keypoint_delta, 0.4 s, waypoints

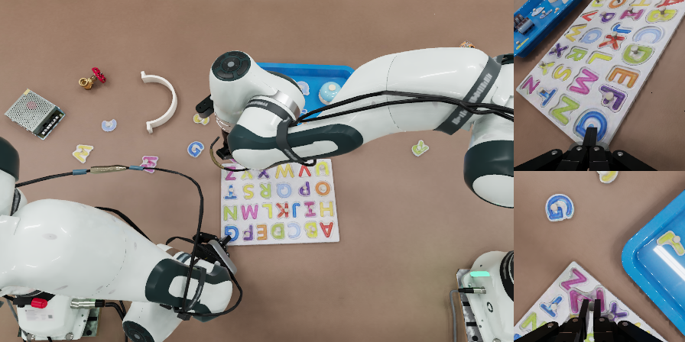R -69 949 410, -2 100 -2, 71 3 71, 9. L -108 1021 201, 36 70 62, 56 36 -74, 0. Camera 1043, -3 93 35, 100 3 0

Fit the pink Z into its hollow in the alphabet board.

R477522480518501507493499504 L496513498495500503500503497
